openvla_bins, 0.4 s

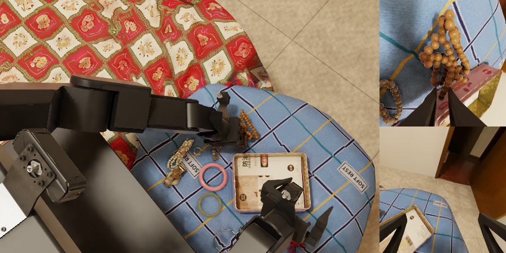R 248 147 985, 70 -45 55, 71 52 -48, 100. L 133 37 1292, 58 31 75, 81 -10 -58, 15. Camera 1285, 0 -32 -95

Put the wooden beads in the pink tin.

128 128 128 128 128 128 253 128 128 128 128 128 128 24
